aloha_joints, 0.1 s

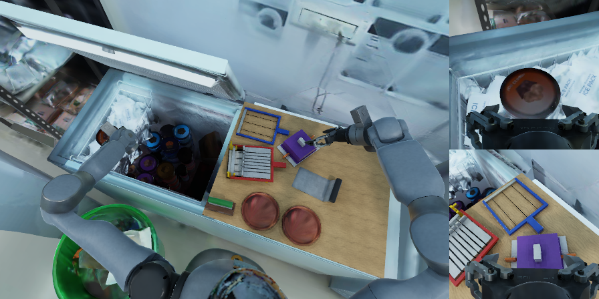R joints -113 -65 56 66 110 -27 -47, 653 -132 184, 22 52 -83, 78 -61 -17, 103. L joints 143 15 -80 -70 -146 -5 -49, 456 781 -41, 21 64 -74, 95 -31 0, 102. Camera 104 57 1068, 39 14 -91, 33 -95 0
[2.503, 0.268, -1.397, -1.229, -2.543, -0.087, -0.856, 0.99, -1.969, -1.141, 0.985, 1.153, 1.925, -0.478, -0.824, 1.00]

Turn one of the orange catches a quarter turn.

[2.503, 0.268, -1.397, -1.229, -2.543, -0.087, -0.856, 1.00, -1.961, -1.269, 0.919, 1.087, 1.967, -0.474, -0.818, 1.00]
